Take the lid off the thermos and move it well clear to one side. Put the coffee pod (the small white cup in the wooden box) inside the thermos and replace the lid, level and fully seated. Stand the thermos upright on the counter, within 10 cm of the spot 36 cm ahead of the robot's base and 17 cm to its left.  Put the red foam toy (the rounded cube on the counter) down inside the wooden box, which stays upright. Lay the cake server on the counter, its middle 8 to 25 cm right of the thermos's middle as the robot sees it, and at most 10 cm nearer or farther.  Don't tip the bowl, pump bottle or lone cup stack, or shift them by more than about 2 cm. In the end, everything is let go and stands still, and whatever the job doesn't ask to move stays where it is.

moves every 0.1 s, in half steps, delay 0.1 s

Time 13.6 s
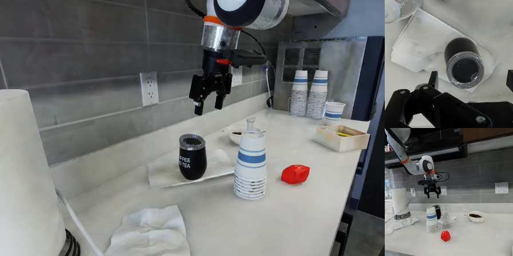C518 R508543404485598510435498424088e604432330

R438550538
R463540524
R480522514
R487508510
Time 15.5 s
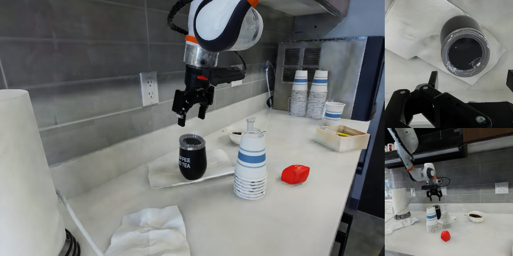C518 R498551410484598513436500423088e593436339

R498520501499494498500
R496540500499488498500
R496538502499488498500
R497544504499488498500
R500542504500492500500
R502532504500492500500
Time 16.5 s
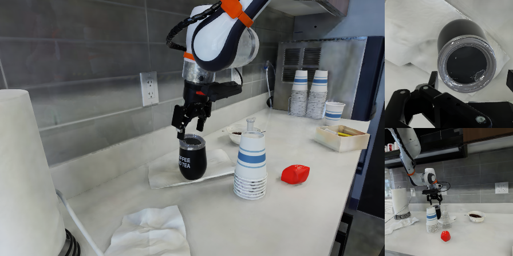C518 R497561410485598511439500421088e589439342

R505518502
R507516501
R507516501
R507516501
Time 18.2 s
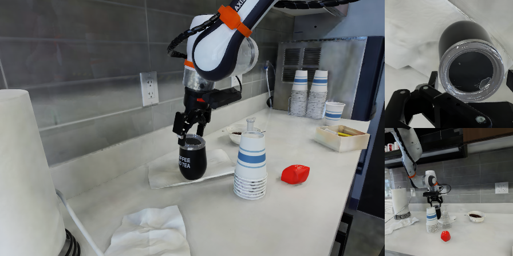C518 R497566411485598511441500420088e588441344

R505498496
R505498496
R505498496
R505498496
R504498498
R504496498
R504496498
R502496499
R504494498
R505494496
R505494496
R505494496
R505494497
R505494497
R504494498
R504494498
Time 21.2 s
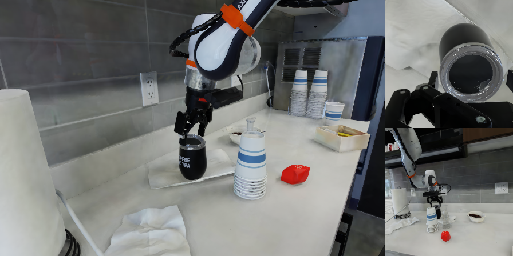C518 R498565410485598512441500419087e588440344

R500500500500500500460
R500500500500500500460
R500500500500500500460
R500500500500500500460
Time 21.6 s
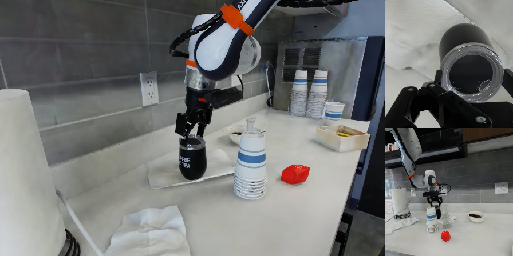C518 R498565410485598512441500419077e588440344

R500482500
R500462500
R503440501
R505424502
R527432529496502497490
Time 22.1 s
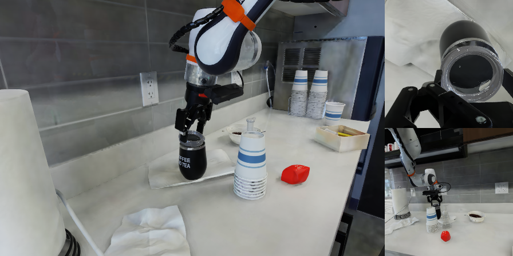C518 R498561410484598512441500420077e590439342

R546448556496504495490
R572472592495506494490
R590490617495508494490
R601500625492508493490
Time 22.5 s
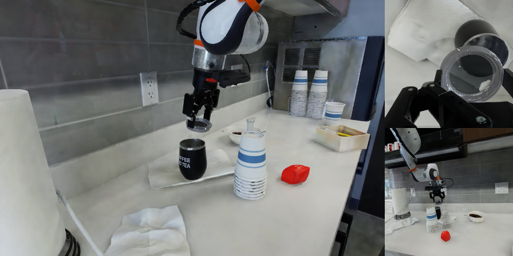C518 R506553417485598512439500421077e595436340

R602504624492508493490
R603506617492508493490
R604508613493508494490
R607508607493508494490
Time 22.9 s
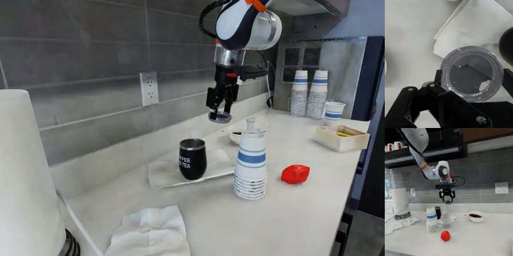C518 R524552435488599510435500424077e598437344

R612508602493508494490
R617506600492508493490
R619506599492508493490
R620516596492508493490
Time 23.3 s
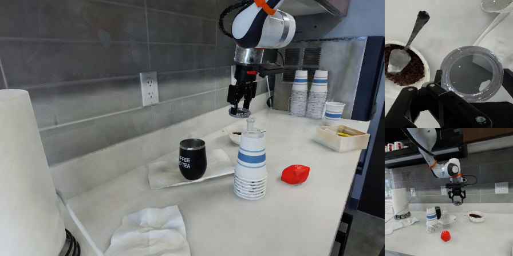C518 R543553448491599508431500427077e601438348

R621526594493508494490
R622548582491508495490
R622566573490508493490
R617588558490510493490
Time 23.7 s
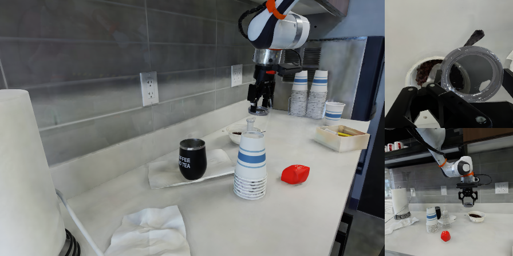C518 R564555459494600506428500431077e604439354

R611604548492510493490
R604616538495508494490
R600622535495508494490
R589618529497506495490
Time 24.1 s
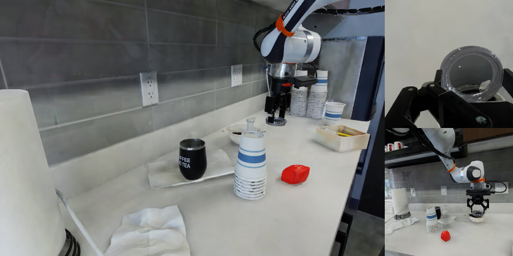C518 R582568463497600502424499435077e605444361

R583610525497506495490
R559590523498504496490
R541576521
R521562521
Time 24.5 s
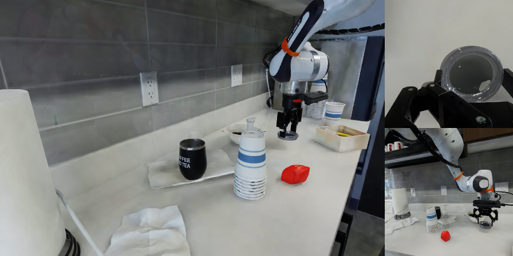C518 R596584464500600499422499437077e606449369

R510556522
R503546521
R499540522
R499530522
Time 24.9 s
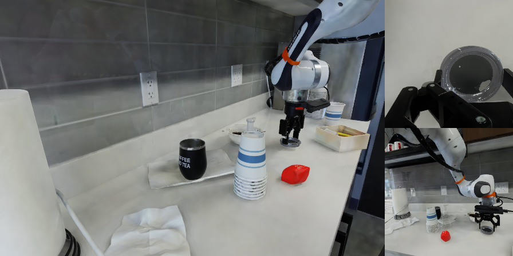C518 R597590464500600499422499437077e605452372

R498522523
R497516521
R497512521
R497512521
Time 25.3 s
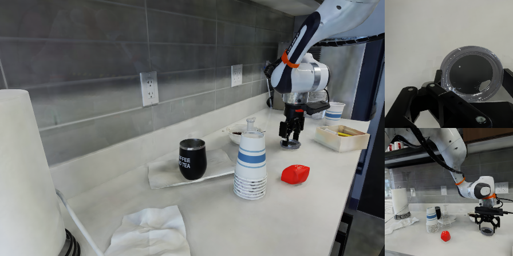C518 R597591464500600499422499437077e605453373

R497512521
R497512521
R497512521
R498514519
R497512512
R497508508
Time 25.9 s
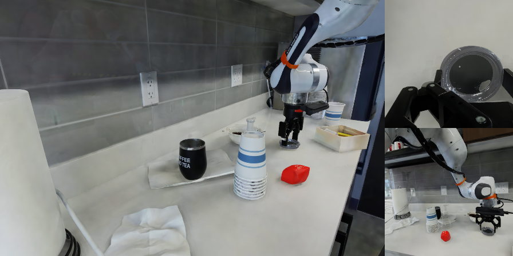C518 R597592466500600500422500437077e605454374

R495504504
R496500502
hold
hold
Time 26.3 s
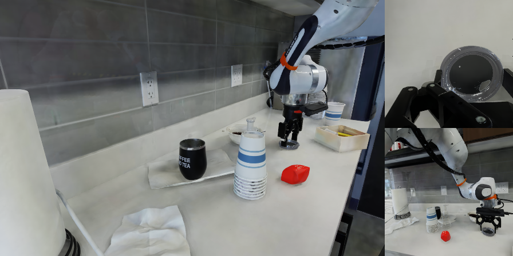C518 R597593467500600500422500437077e605455375

hold
R497500499500502500514
R497500499500502500511
R497500499500502500511
R497500499500502500505
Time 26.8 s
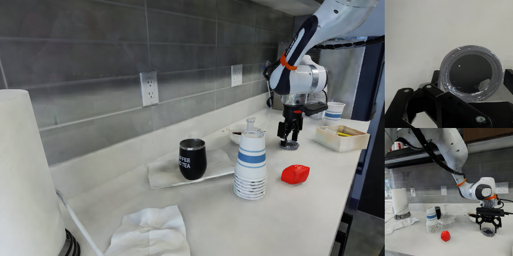C518 R597593467500600500422500437086e605455375

R500480500
R500458500
R513434500503502501500
R526414499504502503500
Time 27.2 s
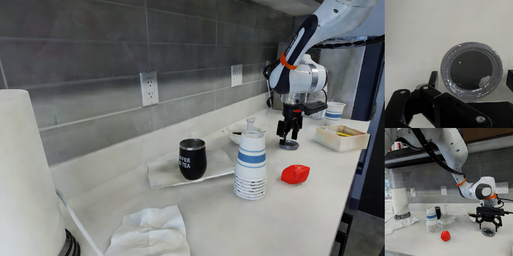C518 R597591468500600501422500437088e605454374

R563394497508504507500
R598384496511504510500
R622378492513504514500
R631378487514504516500
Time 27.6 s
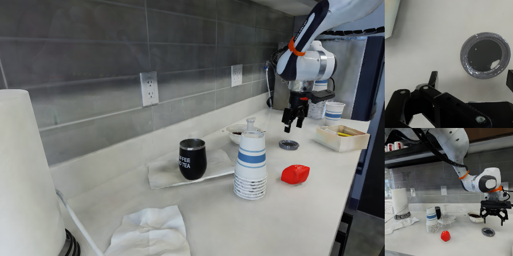C518 R605578474496600508421502439088e610449370

R637414482517504517461
R639450477519504518461
R638490475518504516464
R636516478520504515475
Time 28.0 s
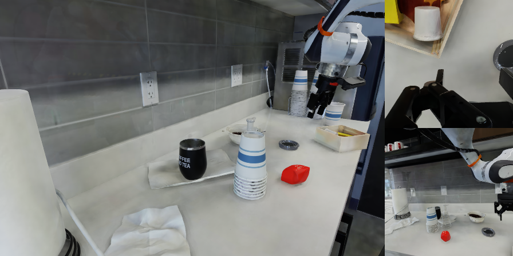C518 R627565476488598518418500442069e620443363

R611516483517502512485
R591508491516500510495
R551510496509498505500
R521518497505498502500
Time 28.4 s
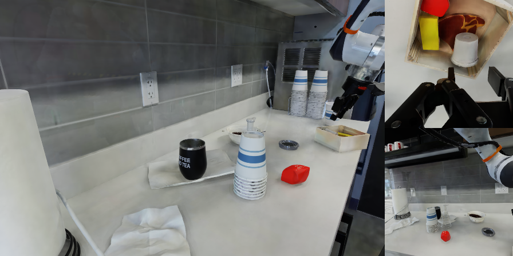C518 R648567474481594527417499445049e627443363

R498518501
R489514501
R491508500
R497504499
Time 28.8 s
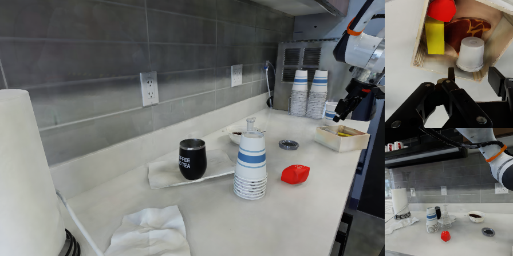C518 R648569474481594528417499445049e628444364

hold
hold
R499516487502502499500
R499532478502506499500
R498544477
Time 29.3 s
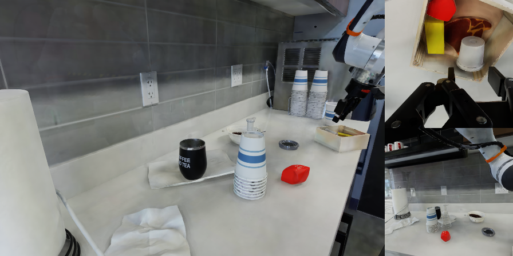C518 R648570474481594529416500445049e628444364

R498550477
R499546483
R499540489
R497536495
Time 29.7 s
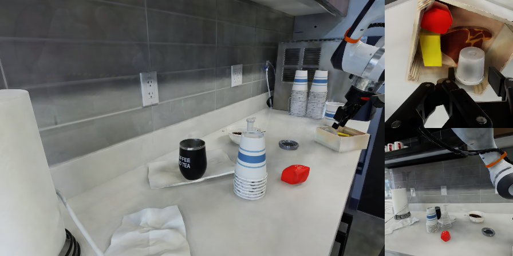C518 R647576472482594529415500447049e628446366

R495532498
R493530503
R492526506
R494518507
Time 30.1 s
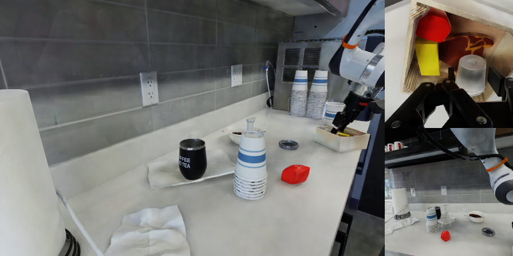C518 R646582472482594529415500447049e629448369

R496514511
R497514512
R497512512
R496514511
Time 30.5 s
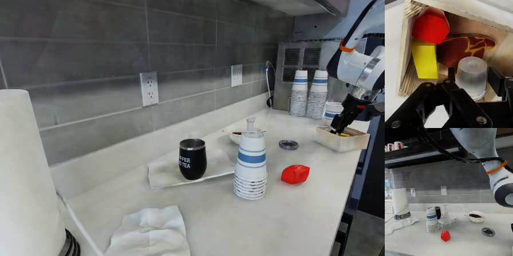C518 R646583473482594529415500447049e629449370

R494516511
R496512511
R499508507
R501504506
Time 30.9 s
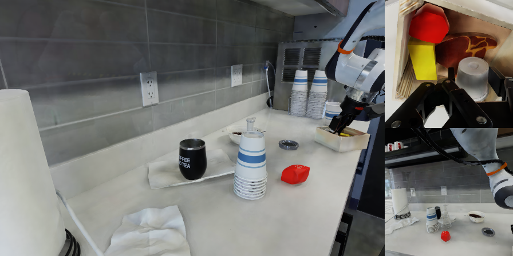C518 R645585474482594529415500447049e629450371

R500502504
R500500504
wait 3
R501502502500500500460
R501502502500500500460
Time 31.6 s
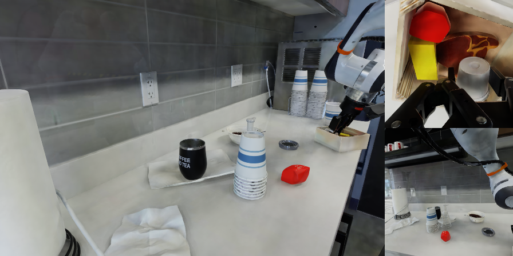C518 R645585474482594529415500447047e629451372

R501502502500500500460
R501502502500500500460
R501480497500500500460
R504460494500500500460
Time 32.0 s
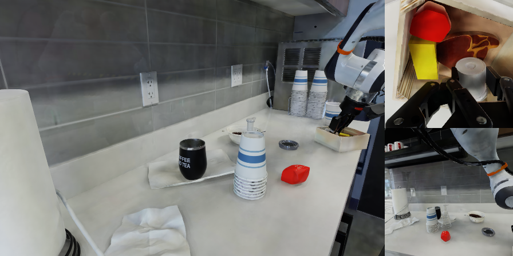C518 R645585474482594529415500447040e629450371

R507428488
R510400478
R495384467
R478380453493500499490
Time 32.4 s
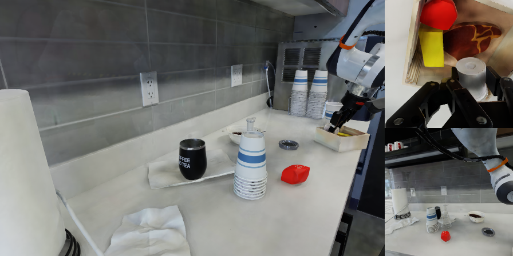C518 R647578476482593531415501447040e628448369

R426404440489498496490
R378432429487498495490
R345454423484498494490
R333468421484500494490
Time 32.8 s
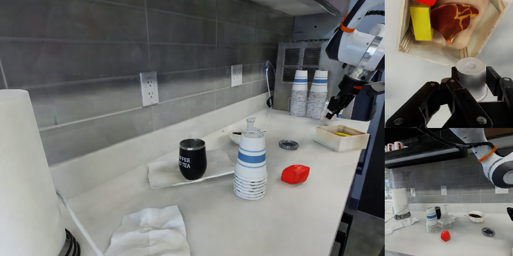C518 R637565474482594530416501445040e624441360

R339470421485500492490
R348468425487502491490
R353466427489502490490
R354464429489502490490
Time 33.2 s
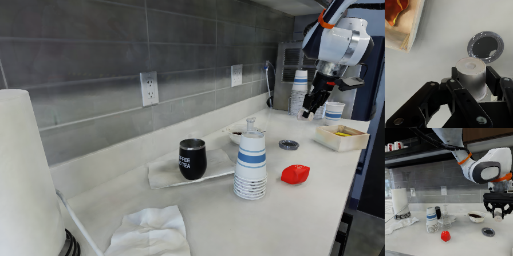C518 R610561467483596524418500443040e617438354

R355466431489502490490
R355466431489502490490
R356468433487502491490
R359468434487502491490
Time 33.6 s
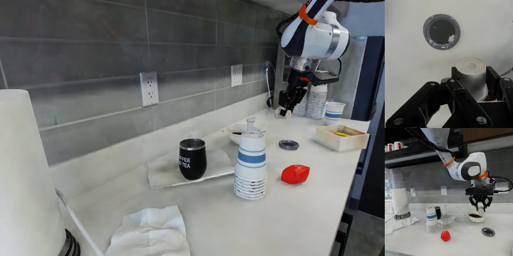C518 R585558461486597520419500442040e612436349

R358466438489502490490
R360464446489502490490
R362466445490502487490
R364470445490502487490
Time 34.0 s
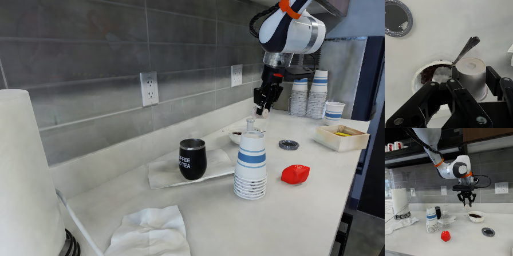C518 R561554453487598515420499440040e608435346

R367478437490502487490
R370488430489502485490
R378498418489504485490
R383504411491504485490
